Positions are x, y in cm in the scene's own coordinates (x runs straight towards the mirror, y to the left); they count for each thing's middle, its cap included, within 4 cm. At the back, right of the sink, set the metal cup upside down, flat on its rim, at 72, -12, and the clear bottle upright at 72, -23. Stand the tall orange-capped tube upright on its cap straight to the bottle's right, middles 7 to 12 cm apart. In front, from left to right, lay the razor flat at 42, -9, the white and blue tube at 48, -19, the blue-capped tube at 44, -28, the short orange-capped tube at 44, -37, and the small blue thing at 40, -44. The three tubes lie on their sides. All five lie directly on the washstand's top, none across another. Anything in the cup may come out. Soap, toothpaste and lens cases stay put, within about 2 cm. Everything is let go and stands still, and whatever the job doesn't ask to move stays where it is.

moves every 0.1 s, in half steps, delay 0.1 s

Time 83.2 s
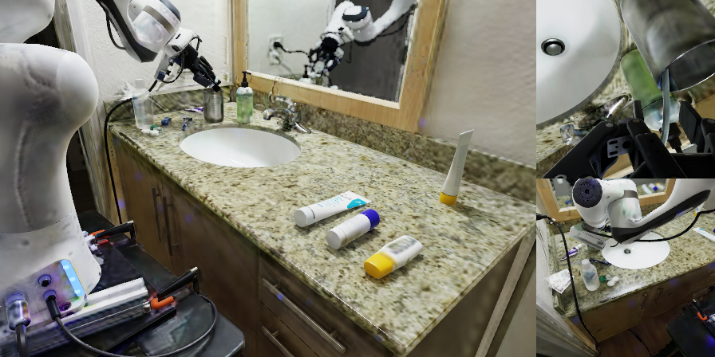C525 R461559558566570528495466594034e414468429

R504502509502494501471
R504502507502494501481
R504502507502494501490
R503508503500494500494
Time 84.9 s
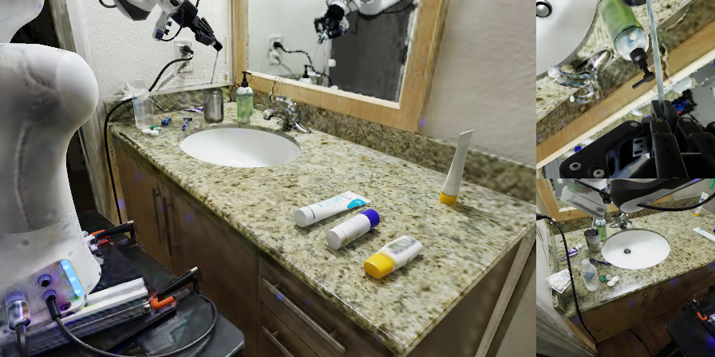C525 R464527556566568531493464593006e414458418

R493506479497498503494
R493502481
R494502484
R494502484
R494502484
R494502484
R494502484
R494500484
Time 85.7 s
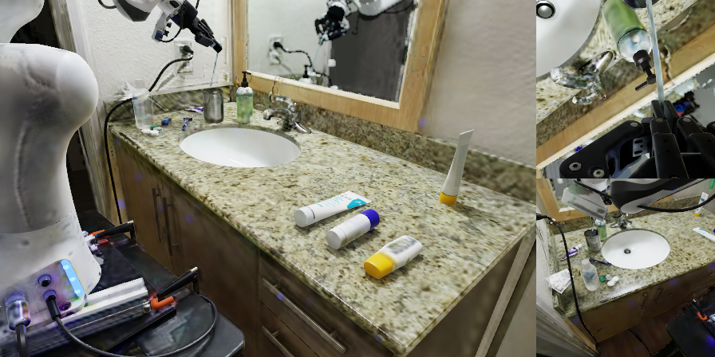C525 R463529556566569531494465593006e414458418

R496498484
R497496489
R498498493
hold
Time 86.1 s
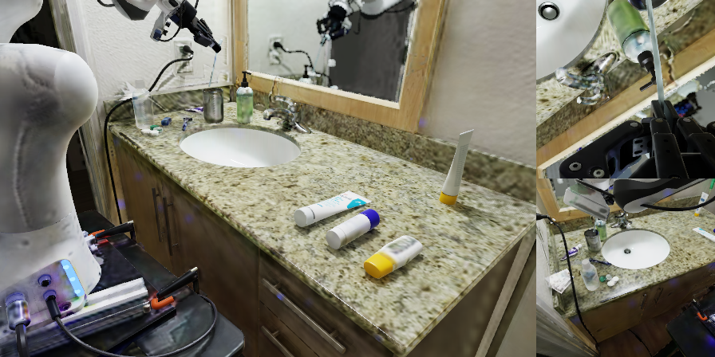C525 R463528554565569530494465593006e415457416

hold
R501502502
R501502504
R501502504
R501502504
R501502504
R501502504
R501500504
R497496487499500510494
R495490467501502519494
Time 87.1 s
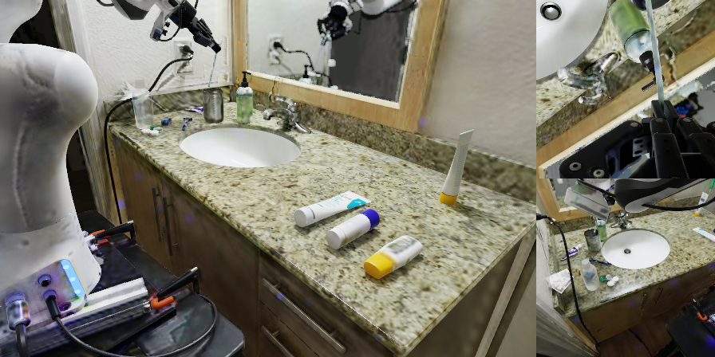C525 R462528553565570530494465594006e415456415

R491500443503506528494
R490510424503506532494
R485526413503508534494
R484538408504508537494
